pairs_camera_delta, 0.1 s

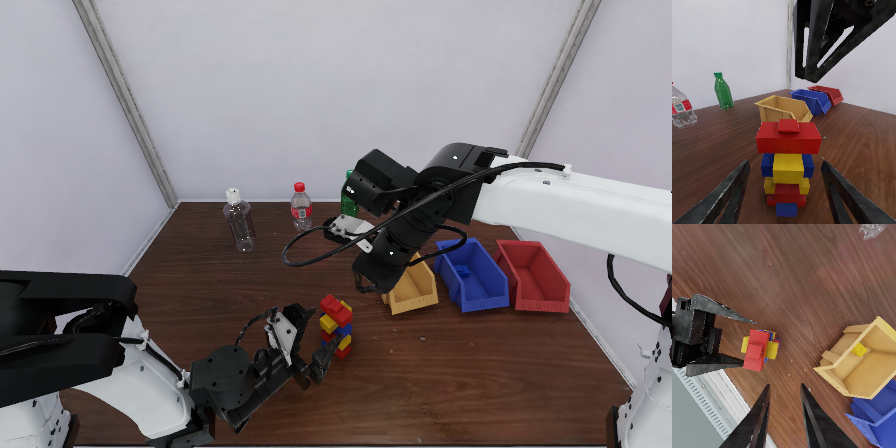R 52 98 484, -30 62 73, 54 -52 66, 31. L -22 184 508, 71 -42 57, 70 45 -55, 71. Camera 575, 0 -77 -63

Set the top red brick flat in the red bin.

R: position x=-17 y=-2 z=-6 rotation rx=+1.0 ry=+6.8 rz=+4.7 grip=-1 | L: position x=+0 y=+0 z=+0 rotation rx=+0.0 ry=+0.1 rz=-0.1 grip=+1
